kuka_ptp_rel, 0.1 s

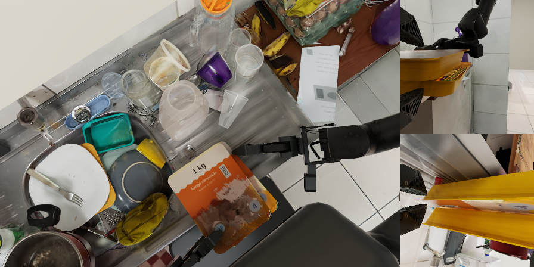R joints 160 -110 -91 -109 63 13 -36, 264 -123 45, 51 83 -23, -2 28 96, 14. L joints 118 118 34 -118 -64 19 39, 121 39 63, 15 -97 -19, -2 19 -98, 65. Camera 217 30 970, 15 -11 -98, -57 -82 0

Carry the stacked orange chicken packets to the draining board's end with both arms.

R: PTP_REL {A1 0.08, A2 0.05, A3 0.06, A4 -0.05, A5 0.07, A6 0.05, A7 -0.03}
R: GRIP(0.0)
L: PTP_REL {A1 0.10, A2 -0.03, A3 0.01, A4 0.02, A5 -0.04, A6 0.06, A7 -0.09}
L: GRIP(38.4)
